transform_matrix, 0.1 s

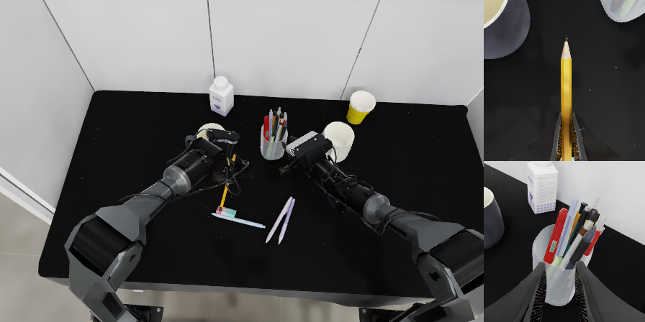R 420 -69 139, 80 46 -39, 54 -83 13, 21. L 352 85 91, 29 -18 -94, -21 -97 12, 7. Camera -48 51 900, 48 0 -88, 2 -100 1
right matrix: 0.263 0.544 0.797 0.420 0.312 -0.829 0.464 -0.069 0.913 0.127 -0.388 0.139; gripper: 0.021
left matrix: 0.933 -0.208 0.293 0.352 -0.161 -0.971 -0.177 0.085 0.321 0.118 -0.940 0.091; gripper: 0.007

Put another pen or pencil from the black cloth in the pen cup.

right matrix: 0.249 0.633 0.733 0.395 0.513 -0.728 0.454 -0.063 0.821 0.263 -0.506 0.131
left matrix: 0.848 -0.286 0.447 0.372 -0.165 -0.943 -0.290 0.068 0.504 0.172 -0.846 0.130; gripper: 0.000
